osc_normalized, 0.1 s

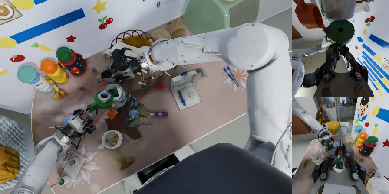R 502 -16 287, 23 97 -12, 97 -23 -4, 10. L 458 86 184, 25 -97 6, 97 26 1, 9. Camera 213 -20 914, 22 -14 -97, -54 -84 0

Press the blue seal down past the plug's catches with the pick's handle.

[-0.010, 0.011, -0.012, 0.000, 0.000, 0.000, 1.00, -0.002, 0.004, -0.008, 0.000, 0.000, 0.000, 1.00]
